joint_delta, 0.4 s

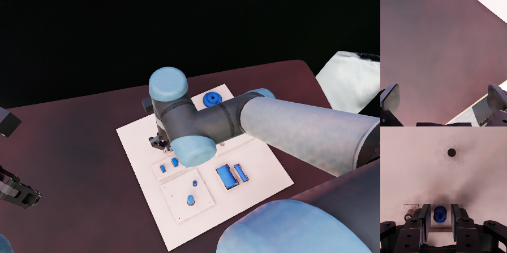R joints -170 -70 118 -138 -90 -4, 479 -25 33, 1 0 -100, 25 -97 0, 22. L joints -203 -118 115 -90 -91 17, 331 254 319, 3 -3 -100, -64 -77 0, 85. Camera 143 4 759, 46 -11 -88, -22 -98 0

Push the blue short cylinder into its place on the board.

R500502504496500500500 L500500500500500500501
